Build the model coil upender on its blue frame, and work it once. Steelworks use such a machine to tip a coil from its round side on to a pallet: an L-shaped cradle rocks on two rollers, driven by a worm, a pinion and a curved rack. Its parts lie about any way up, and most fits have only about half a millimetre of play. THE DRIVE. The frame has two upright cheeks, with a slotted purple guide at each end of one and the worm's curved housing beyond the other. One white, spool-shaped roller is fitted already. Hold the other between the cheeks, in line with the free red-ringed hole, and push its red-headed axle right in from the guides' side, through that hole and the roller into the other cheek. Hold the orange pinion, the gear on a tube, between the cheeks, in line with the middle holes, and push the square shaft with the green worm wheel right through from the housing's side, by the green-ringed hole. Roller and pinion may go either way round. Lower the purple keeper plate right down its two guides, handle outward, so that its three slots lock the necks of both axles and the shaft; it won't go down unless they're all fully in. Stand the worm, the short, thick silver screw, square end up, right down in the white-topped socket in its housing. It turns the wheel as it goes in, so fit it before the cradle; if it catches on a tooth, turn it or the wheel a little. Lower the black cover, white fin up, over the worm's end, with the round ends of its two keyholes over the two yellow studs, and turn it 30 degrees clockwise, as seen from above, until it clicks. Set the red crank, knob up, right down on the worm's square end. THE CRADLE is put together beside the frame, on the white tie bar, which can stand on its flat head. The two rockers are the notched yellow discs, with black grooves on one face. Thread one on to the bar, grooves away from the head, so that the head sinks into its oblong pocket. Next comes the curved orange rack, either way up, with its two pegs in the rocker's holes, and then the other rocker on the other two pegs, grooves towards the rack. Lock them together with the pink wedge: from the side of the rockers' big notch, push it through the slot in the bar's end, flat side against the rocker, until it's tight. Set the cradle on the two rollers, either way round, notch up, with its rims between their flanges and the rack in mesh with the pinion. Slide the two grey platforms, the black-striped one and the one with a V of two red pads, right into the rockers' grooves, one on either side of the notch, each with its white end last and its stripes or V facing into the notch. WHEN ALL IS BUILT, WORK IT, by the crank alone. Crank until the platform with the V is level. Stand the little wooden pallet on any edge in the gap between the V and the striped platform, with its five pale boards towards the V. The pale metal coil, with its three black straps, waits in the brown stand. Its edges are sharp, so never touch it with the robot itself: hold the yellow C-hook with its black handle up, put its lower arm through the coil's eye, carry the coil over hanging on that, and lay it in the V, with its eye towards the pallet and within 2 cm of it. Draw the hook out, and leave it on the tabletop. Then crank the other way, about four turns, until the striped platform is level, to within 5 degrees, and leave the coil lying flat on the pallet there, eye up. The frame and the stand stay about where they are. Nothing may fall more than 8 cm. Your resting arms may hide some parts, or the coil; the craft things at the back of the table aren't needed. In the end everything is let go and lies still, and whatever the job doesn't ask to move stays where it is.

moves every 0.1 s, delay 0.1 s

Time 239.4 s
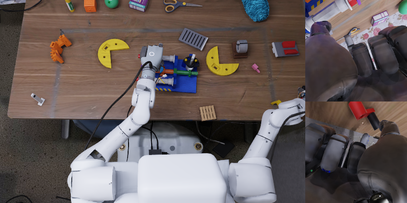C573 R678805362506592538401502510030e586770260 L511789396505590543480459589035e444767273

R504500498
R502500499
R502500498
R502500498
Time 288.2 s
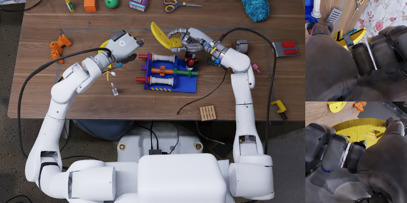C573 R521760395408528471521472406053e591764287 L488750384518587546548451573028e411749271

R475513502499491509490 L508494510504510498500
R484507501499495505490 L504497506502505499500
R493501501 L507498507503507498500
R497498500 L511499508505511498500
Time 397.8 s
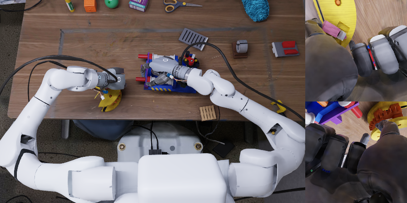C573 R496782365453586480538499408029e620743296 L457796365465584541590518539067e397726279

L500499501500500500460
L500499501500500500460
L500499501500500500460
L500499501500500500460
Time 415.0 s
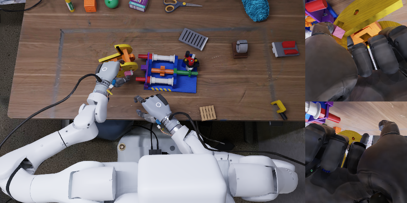C573 R487794339448580530515542411029e615758265 L475785374531591527469483594028e395726264

L507503503512510509490e503508496
L507504502511510509490
L507505502511511510490
L508502504511512509490
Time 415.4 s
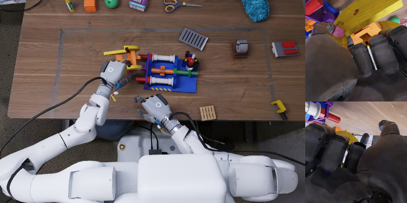C573 R487794339448580530515542411029e615758265 L478786375524590537485466593028e395727263

L507502505511512509490
L506501505511512510490e502506499
L507501505511512510490e503507499
L506501505510512509490
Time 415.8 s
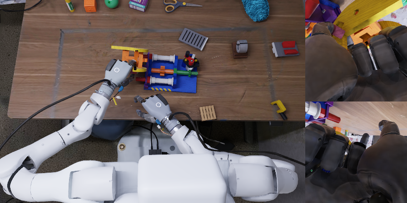C573 R487794339448580530515542411029e615758265 L482786377518586548511450586028e395727264

L506501506510513509490
L507500506510513510490
L507500506509513510490
L509499506509514509490
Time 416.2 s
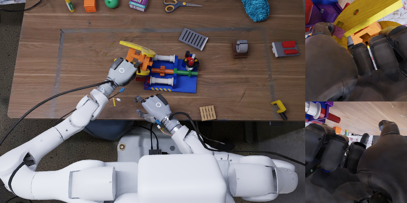C573 R487794339448580530515542411029e615758265 L485787379516582555534443575028e396728267

L508498506509514509490e504506508
L507499506507512509490e504506507
L505497507506511508490
L504496507506509506490
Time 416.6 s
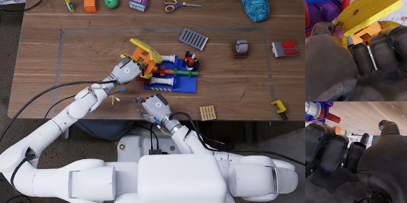C573 R487794339448580530515542411029e615758265 L488787380516579560556443561028e397729270

L505497507505508506490
L507499504505510507490
L506498504504509507490
L504497504502505503490
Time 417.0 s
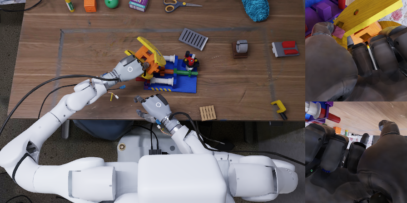C573 R487794339448580530515542411029e615758265 L490787382516577562569446549028e398729275

L502498503e502504500
Le502505498
hold
hold
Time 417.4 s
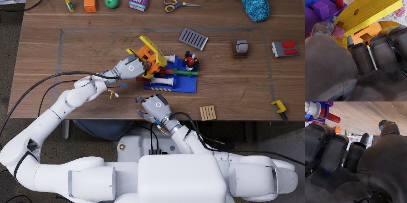C573 R487794339448580530515542411029e615758265 L491786383517576562571447546028e398730276

hold
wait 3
L504500502503505505490
L507500503505511510490
L510498505504514511490
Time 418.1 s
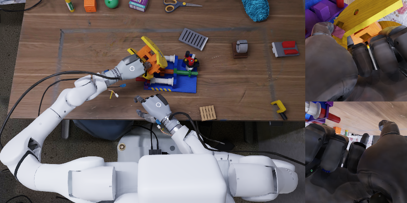C573 R487794339448580530515542411029e615758265 L491787382516576563576450541028e399730278

L510496508504514511490
L510496509504513512490
L510496508503513512490
L510496507503513513490
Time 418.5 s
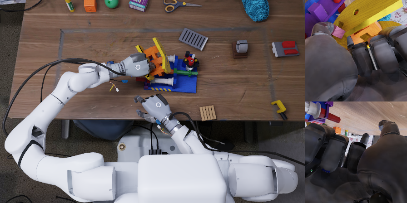C573 R487794339448580530515542411029e615758265 L495788384515576563590463522028e402730288

L510496508503513513490
L511496507502512513490
L510496506501509511490
L508496506501507509490
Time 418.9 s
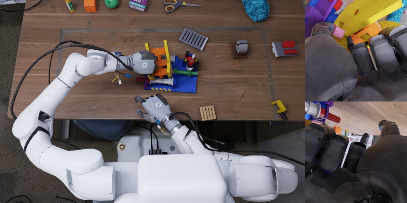C573 R487794339448580530515542411029e615758265 L499788386512577563598481505028e407728300

L506498505500507509490
L506499505500507510490
L508497505500507510490
L505498504500504506490
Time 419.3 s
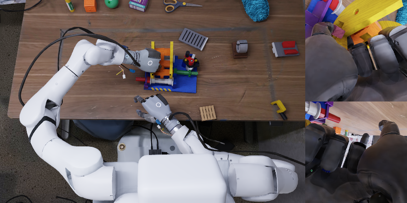C573 R487794339448580530515542411029e615758265 L501788388508579561600493496028e412725308

L501498503
L498501501
hold
hold
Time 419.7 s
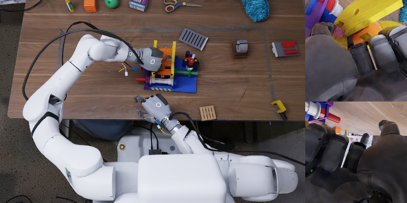C573 R487794339448580530515542411029e615758265 L502787389506579561600498493028e415724312

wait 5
L499501500499501501490
L499501499498501501490
hold
hold
hold
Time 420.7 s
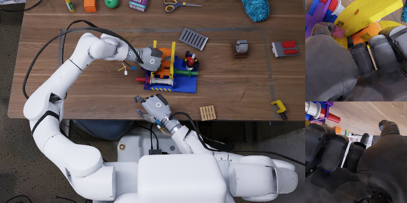C573 R487794339448580530515542411029e615758265 L502787389506580560600499492028e416723313

hold
hold
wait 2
L501499500499500500490
hold
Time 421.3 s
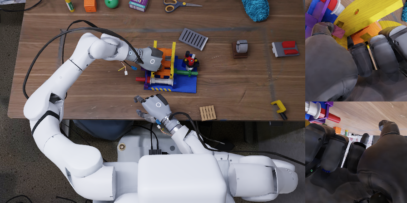C573 R487794339448580530515542411029e615758265 L502787388506580559600498492028e416723313

hold
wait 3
L500502500
L500504500
L501506500
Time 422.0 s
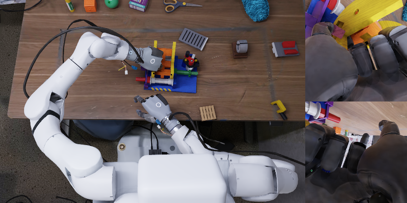C573 R487794339448580530515542411030e615758265 L502787388506581559600498492028e416723314

L501506500
L500506500
L500506500
L500507499
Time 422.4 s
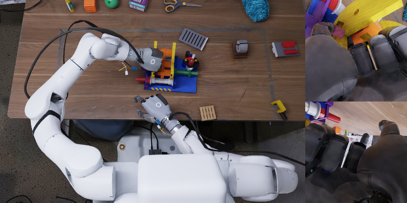C573 R487794339448580530515542411030e615758265 L502789389506581559600499492028e416724314

L501506499
L500506500
L500506500
L500506499
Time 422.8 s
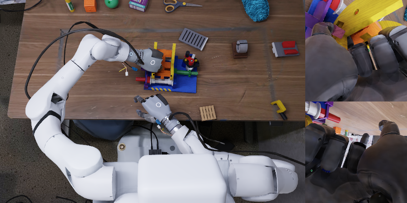C573 R487794339448580530515542411030e615758265 L502791389506581559600499492028e417724313

L501506499
L501506500
L500506500
L500505499
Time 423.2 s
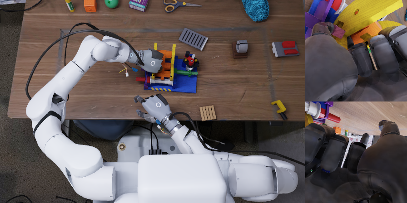C573 R487794339448580530515542411030e615758265 L502793389506581559600499492028e417725313

L500505499
L500504499
L500504499
L500504499
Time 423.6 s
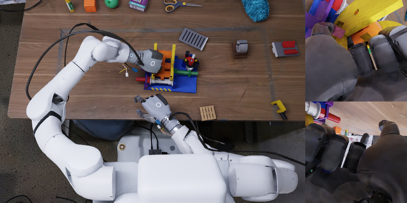C573 R487794339448580530515542411030e615758265 L502793389506581559600498492028e417725313

L500504499
L500503499
L500503499
L500503499
L500503499
L500503499
L500503499
L500503499
L500503499
L500503499
L500503499499500499514
L500503499499500499507
L500503499
L499503499
L499503499
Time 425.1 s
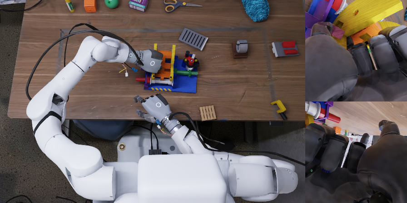C573 R487794339448580530515542411030e615758265 L503794389507581558600497492031e417725313

L499502498
L499502499500500501506
L500502499500500501506
L499502499
L499501498
L499501498
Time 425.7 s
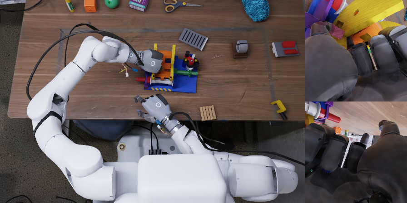C573 R487794339448580530515542411030e615758265 L503794389507581559600497492035e417725313

L498502499
L498502499
L498502499
L498494499
L498487500
L498470502
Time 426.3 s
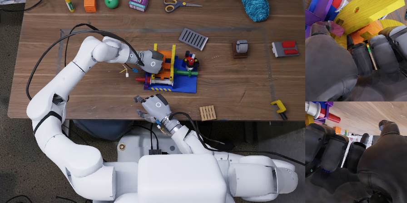C573 R487794339448580530515542411030e615758265 L503793388507581558600497492035e417725313

L498458503
L498470505
L497489505
L496500501
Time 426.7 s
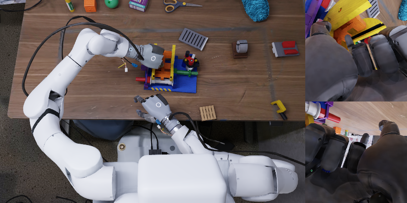C573 R487794339448580530515542411030e615757265 L503782388507581558600497492035e416721315

L497501501
L497501500
L497501500
L497501500
L498501501
L498501501
L498501500
L498500500
L498500500
L498501500
L498501500
R513494503500500499500 L498500500
R527488506500500497500 L498500500
R533485510500501495500 L498501500
R533484510500501495506 L498501501
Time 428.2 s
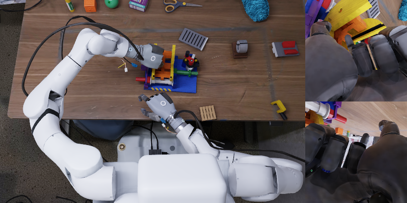C573 R494791340451582529516541410030e620753266 L503782388507581558600497492035e416721315

R534484510500501496506 L498501500
R534485510500501496500 L498501500
R533485511500502495500 L498500500
R534486511500502495500 L498500500
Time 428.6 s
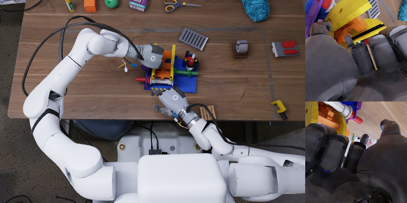C573 R507786344456585529517539410034e630742267 L503782389507581558600497492035e416721315

R533486510500501495500 L498501500
R534486511501501495507 L498501500
R534485512501501495507 L498500500
R533487511501501494500 L498500500
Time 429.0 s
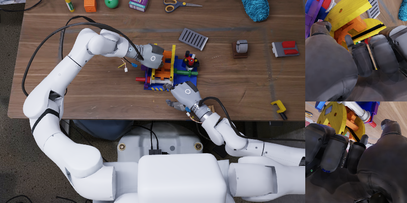C573 R519782348462588529517537409037e637730269 L503782389507581558600497492035e416721315

R533487512501500494506 L498501500
R533487512500500494505 L498501500
R534487514501501493500 L498501500
R537490512500502493505e501485466 L498501500
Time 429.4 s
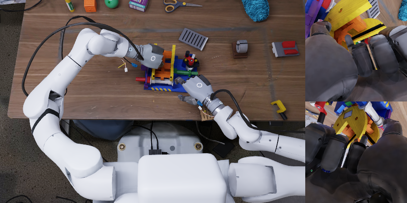C573 R532778353469591529519536409043e642714269 L503782388507581558600497492035e416721315

R545490514499502492505e500492458 L497501501
R551489516499503491500e498502452 L498500501
R557489518499504490506e496508452 L499500500
R560491520499505490506e496510460
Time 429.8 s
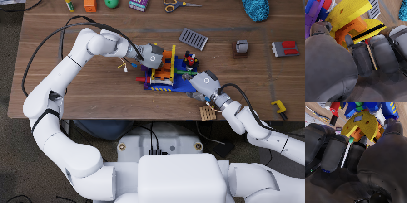C573 R542776356476593528522533408049e643713259 L503782389507581558600498492035e416721315

R549492519500504492500
R537493515500502493506
R536495515500502493505e497507492
R536496515500502493500e497509494
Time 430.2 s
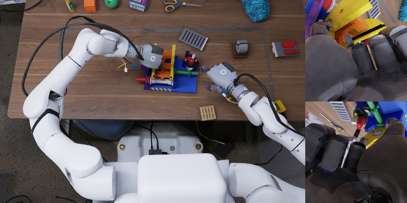C573 R560774363489596527522529407055e642715249 L503782388507581558600498492035e416721315

R535495517500503493506
R536495518500503492506
R534496516500502493500
R534497516499502493507e500504505
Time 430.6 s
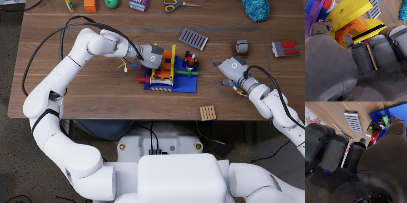C573 R572773368499596527522526406061e642717249 L503782388507581558600498492035e416721315

R535498516499502492506e499506507
R534497517500502492500
R533499516500502492506
R534499517499502492506
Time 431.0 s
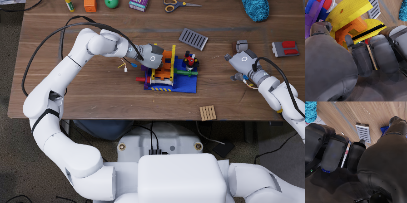C573 R587773375511596525522522405067e642717252 L503782388507581558600498492035e416721315

R534499516499502492500e500503511
R534499516499502492507e499506511
R532500517499502493507
R533500517500502492500
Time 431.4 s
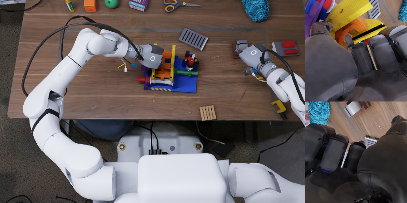C573 R600774382522595523522519404075e642717256 L503782389507581558600498492035e416721315

R533502515499501492506e500501513
R533503515498501492506e499505514
R532502517499502493500
R532502518500502492507
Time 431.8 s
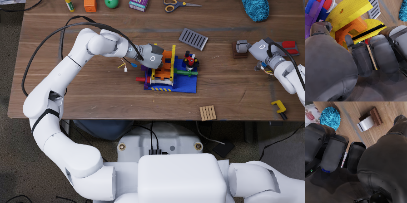C573 R614775388534592521522515403081e642716262 L503782389507581558600498492035e416721315

R532504516499502491507
R532506515498502491500e499505517
R532508517499502491506e497512517
R528509519499503493505
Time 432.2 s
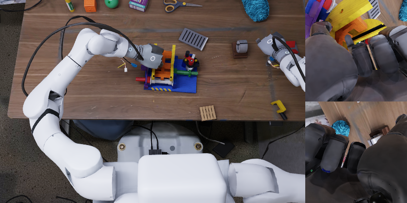C573 R627778395546587519521511403089e642714268 L503782389507581558600498492035e416721315

R528507519499502492500
R528510519499502491500e494518521
R526515519499502491500e490528521
R520517520499503492500
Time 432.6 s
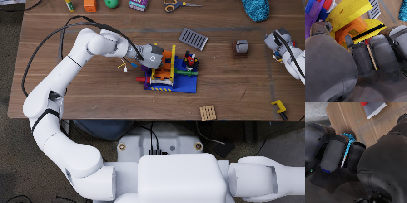C573 R639782402558580517519507402091e640718276 L503782389507581558600498492035e416721315

R518518520499503492500
R515522520498502492500
R513524518498501492500
R506515512499501495500
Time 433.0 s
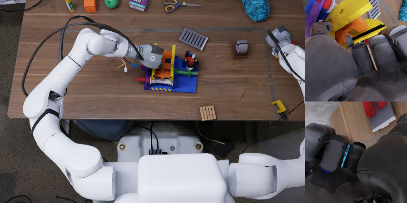C573 R648791410569571513516503401091e636726284 L503782389507581558600498492035e416721315

R502513509499501497500
R503514509500501496500
R502515508499501497500
R500513507499501498500
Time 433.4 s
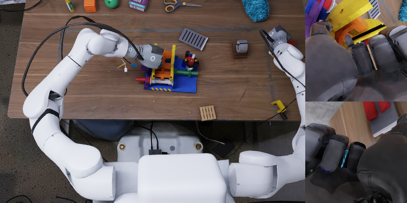C573 R650796414573567511514501401091e632730289 L503782389507581558600498492035e416721315

R501509506500501498500
R500508505500500498500
R500507504
R500506504500500499500
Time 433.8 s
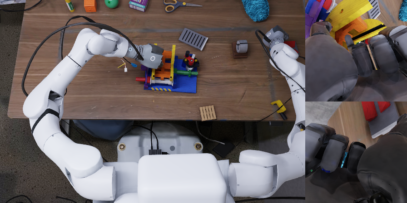C573 R650800416575565511514500401091e630732292 L503782389507581558600498492035e416721315

R501506504500501498500
R500506504
R499504502
hold
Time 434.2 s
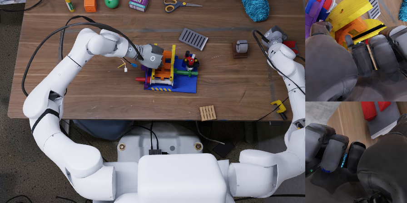C573 R651803417577563510513500401091e629733294 L503782389507581558600498492035e416721315

hold
hold
R506512502500499499500
R512523503
R512526499
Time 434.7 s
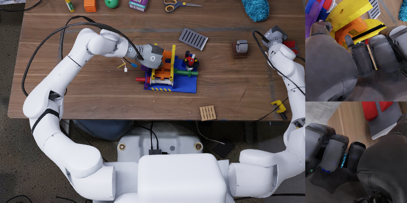C573 R652805418577563511514500401091e628734295 L503782389507581558600498492035e416721315

R510520499
R507513501
R505510501
R502505501500500500489
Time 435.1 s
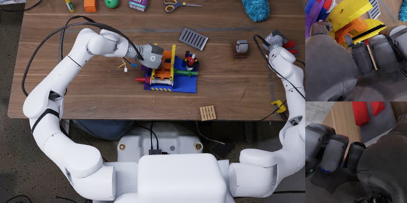C573 R656812418577563511514500401092e626735297 L503782389507581558600498492035e416721315

R501502500500500499489
hold
hold
hold
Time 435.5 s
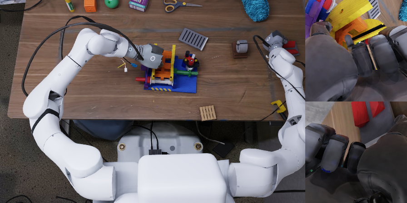C573 R657814418578562511514500401083e625736297 L503782389507581558600498492035e416721315

hold
R500500499500500500460
R500500499500500500460
R500500500500500500460
R501500500500500500460
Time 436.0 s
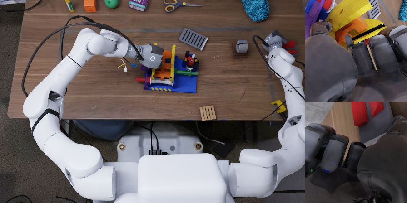C573 R656814418578562511514500401076e625736297 L503782389507581558600498492035e416721315

R501500500500500500460
R501494500
R501488500
R502479500
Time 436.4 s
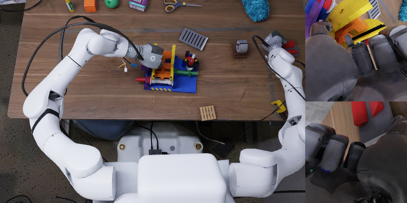C573 R656813418578562511514499401076e625735297 L503782389507581558600498492035e416721315

R503474501
R503472501
R502472501
R503482501
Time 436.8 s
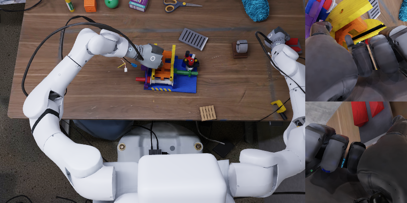C573 R656806418578562511514499401076e628733295 L503782389507581558600498492035e416721315

R502491502
R501498500
R501497501
R502497501
R502497501
R502498500
R501498500
R501498501
R502497501
R502497501
R501497501
R501497501
R494485496500498501490 L500497500498497496500
R487473490499496502490 L499494499495495493500
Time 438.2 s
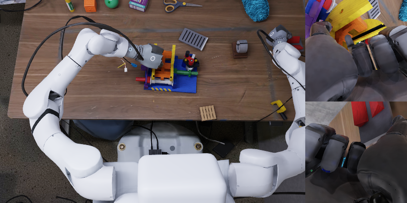C573 R655801417577562511515499401076e630731294 L503781388507581558600497492035e416721314

R486465489499496501490 L497494500495493492500
R493477494 L498497501497496495500
R490479493500496500490 L499497500497496495500
R485475488499495501490 L500494499495495493500
